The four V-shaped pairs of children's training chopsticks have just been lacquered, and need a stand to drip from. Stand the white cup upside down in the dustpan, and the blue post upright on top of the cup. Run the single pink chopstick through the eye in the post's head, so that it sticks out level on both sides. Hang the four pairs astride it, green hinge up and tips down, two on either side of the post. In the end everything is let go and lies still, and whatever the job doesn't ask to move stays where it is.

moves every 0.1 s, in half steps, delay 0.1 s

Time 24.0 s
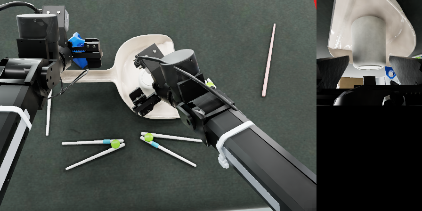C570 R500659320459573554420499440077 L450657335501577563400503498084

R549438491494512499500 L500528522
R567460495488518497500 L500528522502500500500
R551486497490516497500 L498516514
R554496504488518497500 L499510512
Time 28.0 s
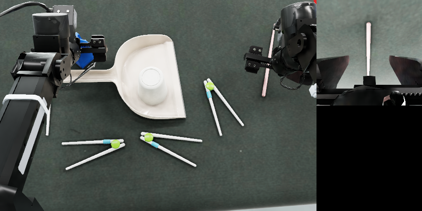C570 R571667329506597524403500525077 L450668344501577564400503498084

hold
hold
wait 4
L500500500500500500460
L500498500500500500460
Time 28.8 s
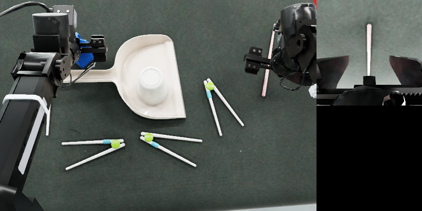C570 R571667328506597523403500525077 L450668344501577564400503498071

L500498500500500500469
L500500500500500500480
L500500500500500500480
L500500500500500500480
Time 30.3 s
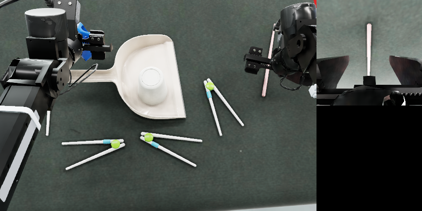C570 R571667328506597523403500525077 L459647339510566574401503510061

L582412469520530502490
L580434468512528503490
L576456468504528502490
L564474469500524504490
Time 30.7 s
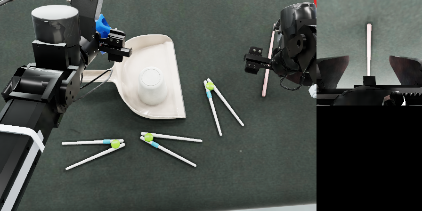C570 R571667328506597523403500525077 L473635335522560577404500528061

L564490465493524505490
L568498463487526507490
L560500468487524505490
L553510472487522505490
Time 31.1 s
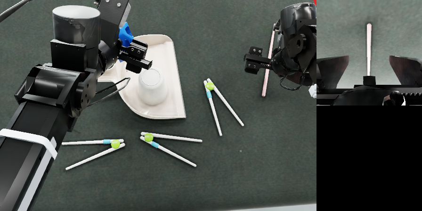C570 R571667328506597523403500525077 L484634329531566568409500542061

L545522475485518504490
L545522475483518504490
L534512482490514503490
L524510484492510501490
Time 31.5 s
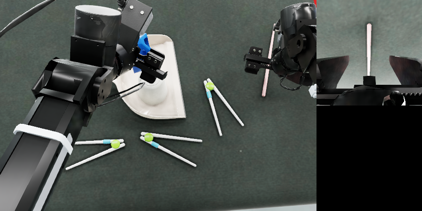C570 R571667328506597523403500525077 L491638324535573559414501550061

L519512490494508501490
L521512490494508501490
L519510490496508502490
L517506492496508500490
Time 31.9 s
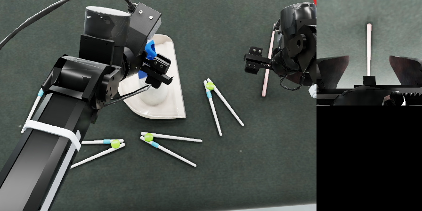C570 R571667328506597523403500525077 L493640323536576554415502553061

L515504494498506500490
L513506493498506500490
L513510495
L511508495
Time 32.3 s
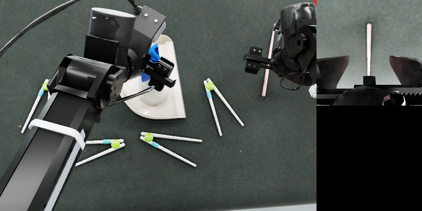C570 R571667328506597523403500525077 L495642322537577552417503555061

L508502497
L506498499
L506496499
L506496499
L506496499
L504496498
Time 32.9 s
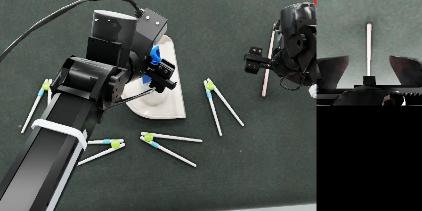C570 R571667328506597523403500525077 L495643322537577552417503555061

L502498500
L502498500
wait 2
L500504500
L500510500
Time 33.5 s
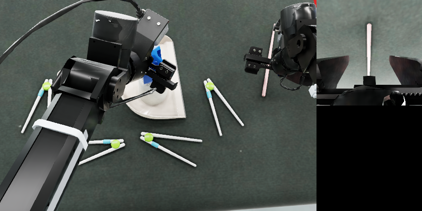C570 R571667328506597523403500525077 L496643322538577552417503556061

L500510500
L500510502
L500512502
L498512500
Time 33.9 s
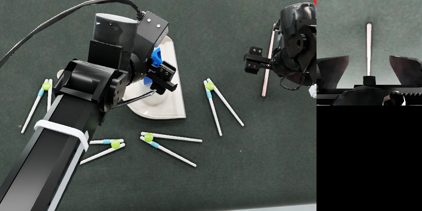C570 R571667328506597523403500525077 L496645322538577552417503556061

L498510500
L500504502
hold
hold
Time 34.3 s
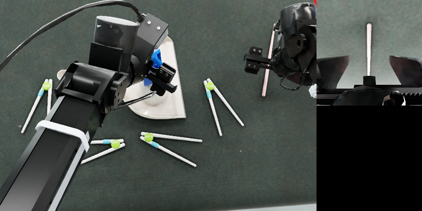C570 R571667328506597523403500525077 L496646322538577552417503556061

R500500500500500500460 L498502502498502500526
R500500500500500500460 L500502500498502500526
R500500500500500500471 L498504498498500502519
R500500500500500500490 L496508498
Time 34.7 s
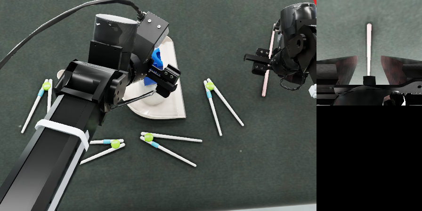C570 R571667328506597523403500525037 L496645322539576552418503557084

L496506500
L498504500
hold
hold
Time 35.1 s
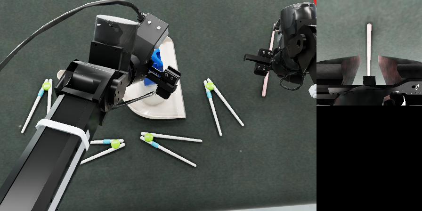C570 R571667328506597523403500525035 L496646322538577551418503557084

R500502500 L495490493
R500506500 L490480485
R500508500 L477462469
R500508500 L464450460
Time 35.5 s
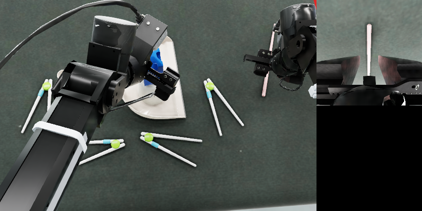C570 R571668328506597523403500525035 L494643319538578551418503556084

R500506502 L471460469502500500500
R500506502 L463476468499502506500
R500508502 L452490457497504510500
R500510500 L446492458497504510500
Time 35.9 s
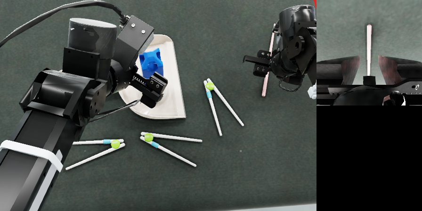C570 R571669328506597524403500525035 L486637312535579550418501557084

R500510498 L441496465497504512500
R500510500 L440506463495506513500
R500508500 L434514459494506515500
R500506500 L457508473497506512500
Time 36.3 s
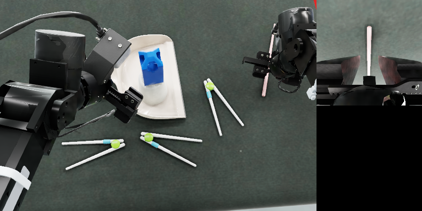C570 R571671328506597524403500525035 L473638305530583547419495559084

R500508500 L458506475497506512500
R500506500 L449508466495506511500
R500508500 L432510458493504513500
R500508500 L455506473495502510500
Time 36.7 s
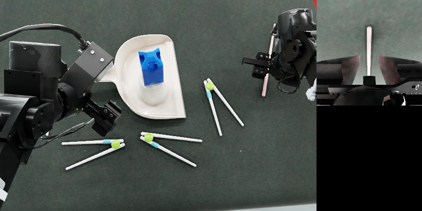C570 R571672328506597523403500525035 L463639300525586544421491561084

R500506500498500500500 L459508473495504510500
R500510500 L450510464493506509500
R500512498 L432512458491504511500
R500514496 L457506473495504508500
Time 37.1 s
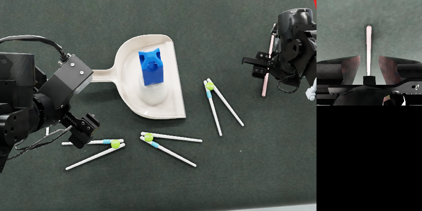C570 R571672329506597524403500525035 L452640294520590540423489563084

R500514498 L461508472493504507500
R500516498 L452510465493506509500
R500518498 L436512459491504509500
R500516498 L457506471493504507500
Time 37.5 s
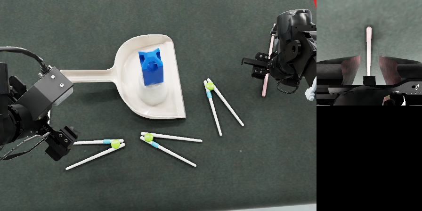C570 R571672329506597524403500525035 L442642289515592536425487565084

R500516496 L467506474493504505500
R500516496 L471506475494504503500
R500514498 L467506474494502503500
R500512500 L474504479
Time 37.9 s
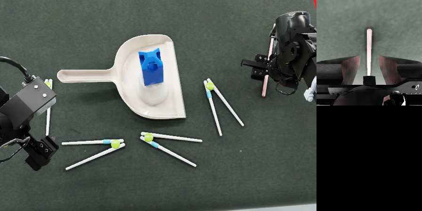C570 R571673328506597523403500525035 L435643285513594532427487567084

R500512498 L480502482496502502500
R500512498 L484502484
R500512498 L493500487
R500512498 L495500489498500500500
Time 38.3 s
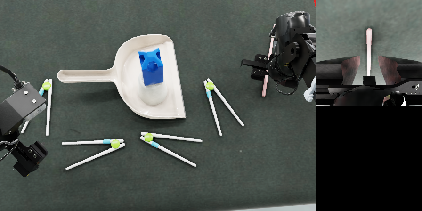C570 R571674328506597524403500525035 L432644283512595531427487567084

R500514498 L493500489496500500500
R500510498498502500500 L487500487
R500508500 L487502487496500502500
R500506498 L491500491
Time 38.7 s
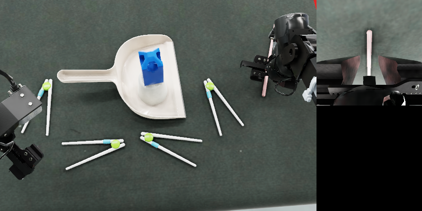C570 R571675328507597523403501526035 L430644282511595529427488567084

R500504498 L497500492
R500504498 L501498494
R500504500 L502498496
R500504500 L502498496
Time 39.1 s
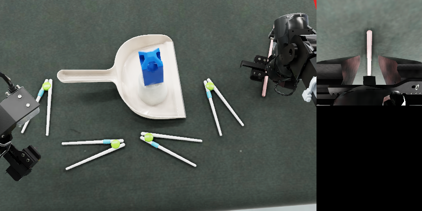C570 R571675328507597523404501526035 L429644282510595529428487568084

R500504498 L502498496
L502498496
hold
hold
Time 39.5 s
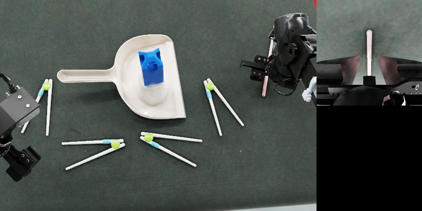C570 R571675328507597523404501526035 L429643281510595529428487568084

hold
hold
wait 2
R500500500498500500465
R498498500498500500465
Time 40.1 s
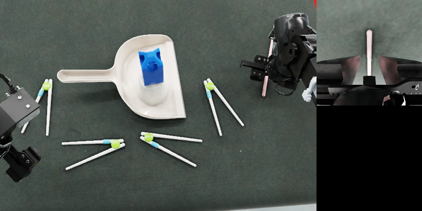C570 R571675329507597523404501526020 L429644281511595528428488568084

R500498496498498500480
R498498496498498500494
R498498496498498500494
R498498496498500500494
R498492496
R498486496
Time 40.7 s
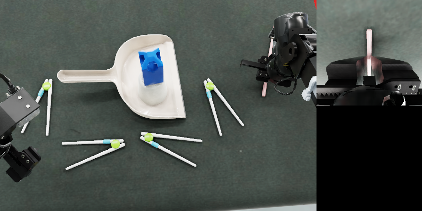C570 R571675328507597523404501526007 L429644281511595528428488568084

R498470498502496500494
R498454502506492501494
R493444505508482499494
R491442509510474499494
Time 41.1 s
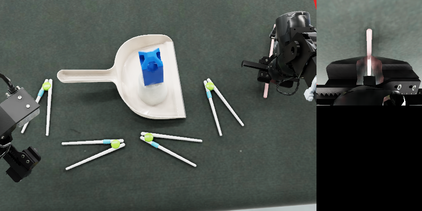C570 R571671328507597523403501522007 L429644281511595528428488568084

R487452507510464499494
R485460506510458499494
R485460510512456497494
R485460510515456496494
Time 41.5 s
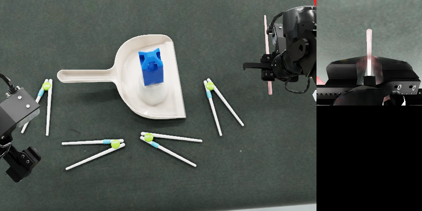C570 R570666327502596527400502500007 L429644281511595528428488568084

R485460510515456496494
R485458512515456496494
R485458512515456496494
R485458510515456496494
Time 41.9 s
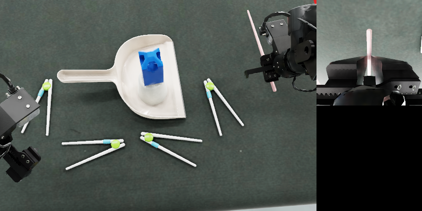C570 R569661328497595532404506474007 L429644281511595528428488568084

R485458510517456496494
R483458510517456496494
R483458510519456494494
R483458508519456494494
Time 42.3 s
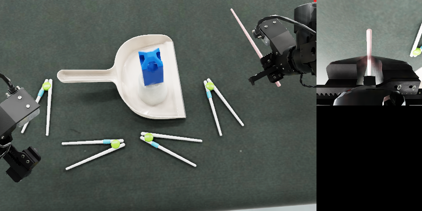C570 R568657329492593537414512450007 L429644281511595528428488568084

R483458510519456494494
R483458510519456494494
R483458508521456492494
R481458508521458492494
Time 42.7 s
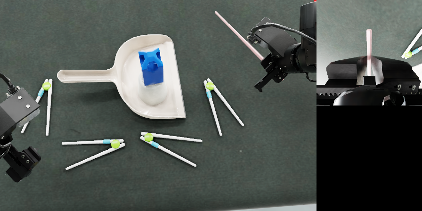C570 R566653330487590541431521431007 L429644281511595528428488568084

R481456510521458492494
R481456508521458492494
R481458506523458492494
R481456506523458492494
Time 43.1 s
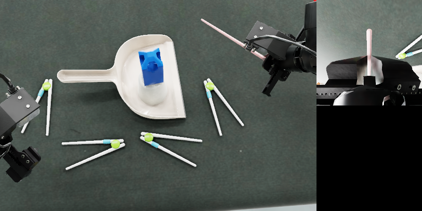C570 R565649331482587546451532419007 L429644281511595528428488568084

R481456508523458490494
R481456506523458490494
R481458506523460490494
R481456506525460491494
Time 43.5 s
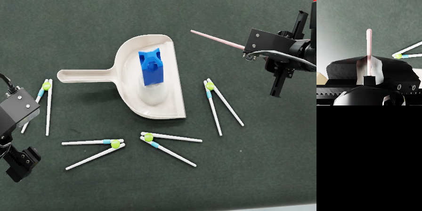C570 R563645332476583550475544414007 L429644281511595528428488568084

R481456506525460491494
R481456504525460491494
R478458502525462491494
R476458501525462491494
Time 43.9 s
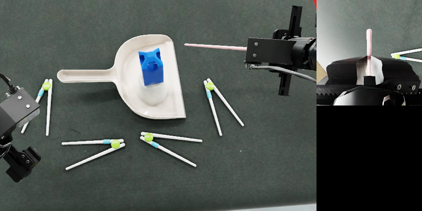C570 R561640333471579554498556417007 L429644281511595528428488568084

R470462503521472494494
R468470501514480498494
R468474499510486499494
R472476497508488501494
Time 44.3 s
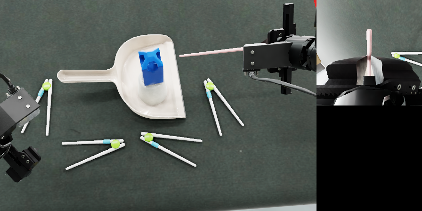C570 R557638333467577555511561422007 L429644281511595528428488568084

R482476500508492503494
R482478500508494503494
R478478498506496503494
R474478499506496503494
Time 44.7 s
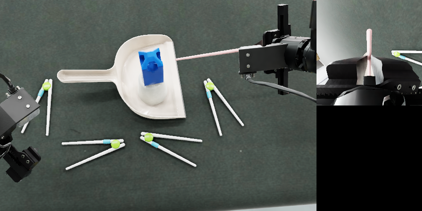C570 R554638332467576556513562423007 L429644281511595528428488568084

R482478500506498503494
R492480501
R496480502
R496478502
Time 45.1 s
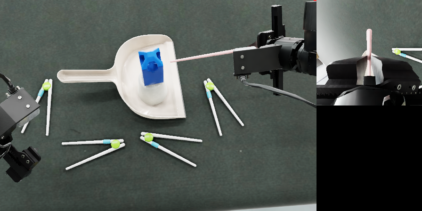C570 R553638332466576556514563423007 L429644281511595528428488568084

R496480502
R496484502
R496490502
R496494500
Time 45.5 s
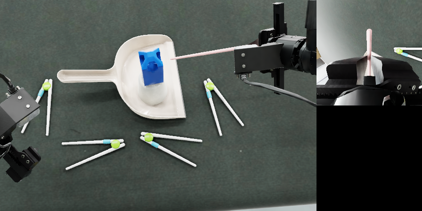C570 R552636332466575557513564424007 L429644281511595528428488568084

R498496500
R498496500
hold
hold
